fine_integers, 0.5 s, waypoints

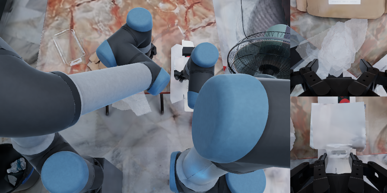R 391 -143 97, 20 0 -98, -2 -100 0, 42. L 422 54 133, -1 1 -100, 66 -75 -1, 85. Camera -36 29 960, 37 0 -93, 2 -100 0
39057,-14286,9743,-31254,297,-3123,4227,42189,5404,13259,-29278,-11139,44,8499

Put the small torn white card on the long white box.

38974,-14573,7571,-31278,4,-3328,231,42206,5366,9837,-29239,-11284,36,8500
